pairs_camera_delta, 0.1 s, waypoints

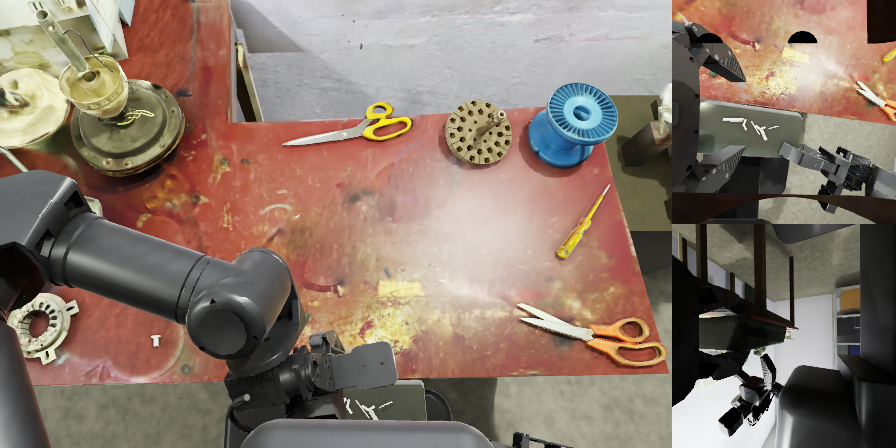R 105 328 727, -96 -26 9, 1 -34 -94, 57. L 14 258 713, 26 34 90, 14 91 -39, 108. Camera 844, 0 -33 -94

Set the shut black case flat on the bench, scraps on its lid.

R: position x=+25 y=-20 z=+11 rotation rx=+0.3 ry=-0.1 rz=-1.7 grip=-16 | L: position x=+30 y=-6 z=+2 rotation rx=-0.1 ry=+0.5 rz=-0.1
